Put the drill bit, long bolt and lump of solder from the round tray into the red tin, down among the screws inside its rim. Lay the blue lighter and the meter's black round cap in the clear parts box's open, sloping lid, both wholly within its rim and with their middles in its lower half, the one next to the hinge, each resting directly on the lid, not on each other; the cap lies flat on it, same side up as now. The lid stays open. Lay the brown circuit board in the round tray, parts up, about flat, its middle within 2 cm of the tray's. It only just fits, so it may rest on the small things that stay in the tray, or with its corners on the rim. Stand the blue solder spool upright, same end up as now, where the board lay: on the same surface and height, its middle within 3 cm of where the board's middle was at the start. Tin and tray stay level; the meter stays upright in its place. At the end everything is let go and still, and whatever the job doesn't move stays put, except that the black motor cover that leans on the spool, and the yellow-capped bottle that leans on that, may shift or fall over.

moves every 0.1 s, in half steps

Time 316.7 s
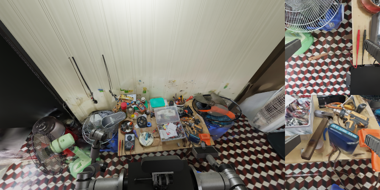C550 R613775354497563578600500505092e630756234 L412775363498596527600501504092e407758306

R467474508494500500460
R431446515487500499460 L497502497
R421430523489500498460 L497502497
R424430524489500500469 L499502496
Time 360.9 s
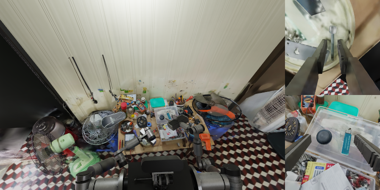C550 R557759407466560572588492548062e605763308 L508809366504600504572500430015e452744320

L498510501e511508485
L500510500e513508484
L501510497
L500506500500498500484
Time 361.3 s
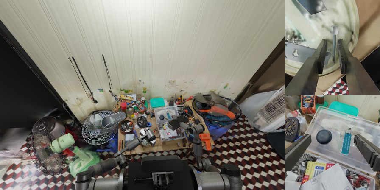C550 R557759407466560572588492548062e605763308 L508811366504600505572501430010e453746318

L500502500500498500484
L500500500500500500494
hold
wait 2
L500482500
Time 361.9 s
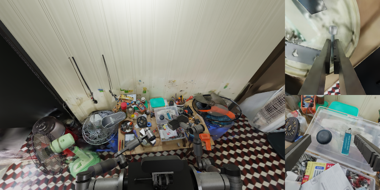C550 R557759407466560572588492548062e605763308 L507811366503600505572501431004e453745318

L500464500
L500444500
L500430500
L503458501
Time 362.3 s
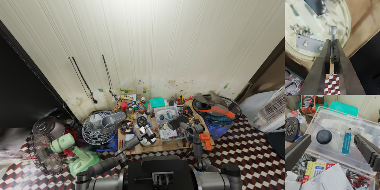C550 R557759407466560572588492548062e605763308 L508800366503600505572501431004e454743320

L501490502
hold
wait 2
L475512524498494501496e487496511
L406532586498476505496e453482539
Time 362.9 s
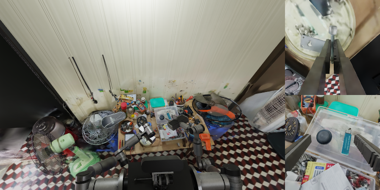C550 R557759407466560572588492548062e605763308 L503801371503600503575500434004e451741323

L329540647498456507496e417464563
L286522670501444502496e401446571
L296496651502446495496e405442561
L365486595504464494496e437456536
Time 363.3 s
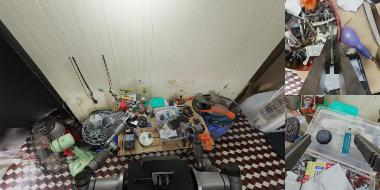C550 R557759407466560572588492548062e605763308 L462805402501600504594500466004e434732335

L448490537504486499496e475484514
L490498508
hold
hold
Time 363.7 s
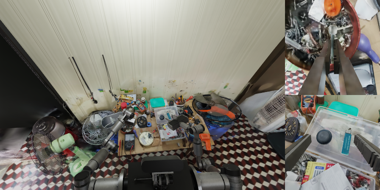C550 R557759407466560572588492548062e605763308 L458804405501600505595500469004e431730336

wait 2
L500512500
L499522498
L501526497
L502528499499498498496
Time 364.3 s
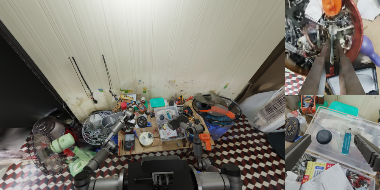C550 R557759407466560572588492548062e605763308 L459808405502600506595500470004e432731336

L500524500
L500520500
L500510500500502500514
L500502500500502500509
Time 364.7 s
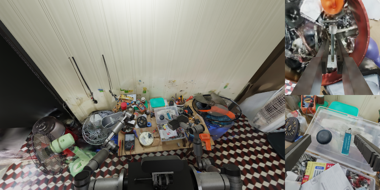C550 R557759407466560572588492548062e605763308 L459812405502600505595499470012e432731336

hold
hold
hold
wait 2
L500482500
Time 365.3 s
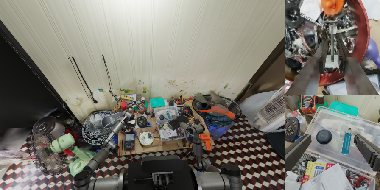C550 R557759407466560572588492548062e605763308 L459811405502600505595499469013e432731336

L500464500
L500454500500498500515
L500450500500498500515
L500450500500500500506
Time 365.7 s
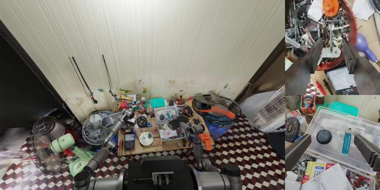C550 R557759407466560572588492548062e605763308 L459802405502600505595499470028e431730336

L500450500
L500472500
L500496500
hold
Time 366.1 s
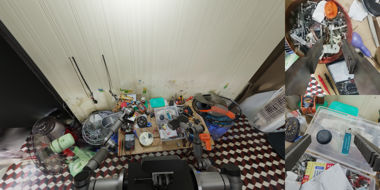C550 R557759407466560572588492548062e605763308 L459796405502600506595499469028e431729337

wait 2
L519510506506504500500e504510494
L575532517521516499500e519534478
L649550515538532494500e534558460
L721544492547542482500e542574442
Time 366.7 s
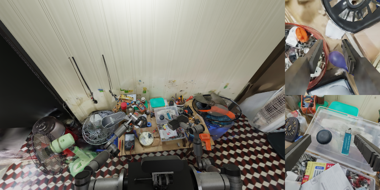C550 R557759407466560572588492548062e605763308 L482803408509596526589504454028e435737331

L756524453543546471500e546572434
L736496429535542468500e539558438
L657486439521528475500e523536459
L560496471507510491500e509512484
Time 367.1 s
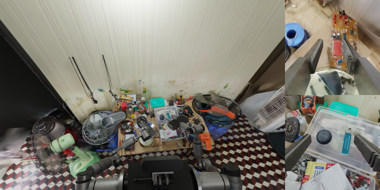C550 R557759407466560572588492548062e605763308 L524803396535585540575500434028e443747321

L509500495
hold
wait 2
L505512496
L509522495497500499500
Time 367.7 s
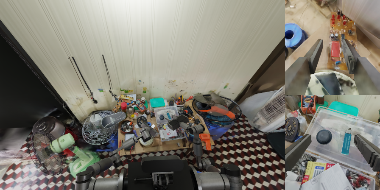C550 R557759407466560572588492548062e605763308 L524804396535585540575500434028e443748320

L507520495
L504512499e521512477
L502508499e524514474
L503508497
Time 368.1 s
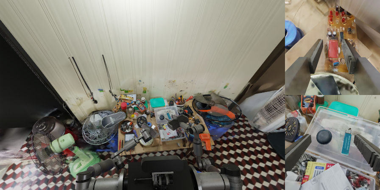C550 R557759407466560572588492548062e605763308 L525807396535585540575499434028e446749317

L499508498
L500508500
L500508500
L500508500e510506488
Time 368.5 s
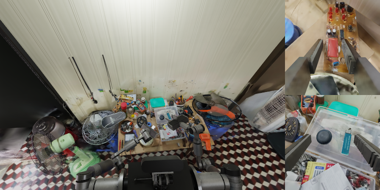C550 R557759407466560572588492548062e605763308 L525809396535585540575499434028e447750316

L500508500e512506487
L501506497500498500472
L500502500500500500472
L500500500500500500483
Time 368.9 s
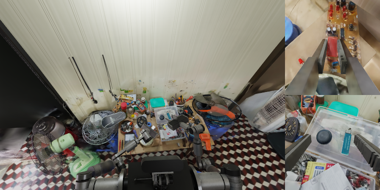C550 R557759407466560572588492548062e605763308 L525810396535585540576500435015e448751315

L500500500500500500486
L502500499500500500486
L500498500500500500486
L500496504
L500494506
L501482504
